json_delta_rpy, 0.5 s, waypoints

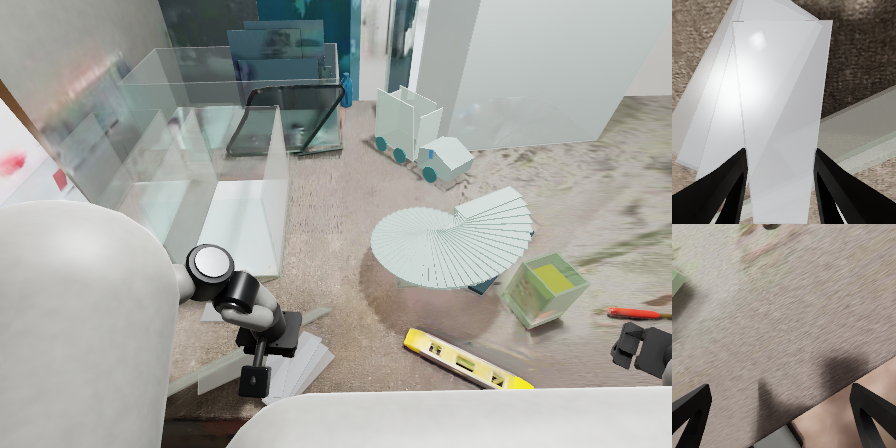R 270 -439 98, 35 -23 -91, -54 -84 0, 89. L 332 174 39, -1 -5 -100, 11 99 -5, 42. Base. Camera 65 58 650, 70 1 -71, -1 -100 -2

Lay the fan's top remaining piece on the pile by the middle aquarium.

{"right": {"position": {"x": -0.2, "y": 0.1, "z": -0.2}}, "left": {"position": {"x": 41.1, "y": 37.1, "z": 4.1}, "rotation": {"roll": 0.8, "pitch": 0.0, "yaw": 34.0}, "grip": 0.31}, "base": {"forward": 0.0, "left": 0.1, "turn_left": 0.0}}
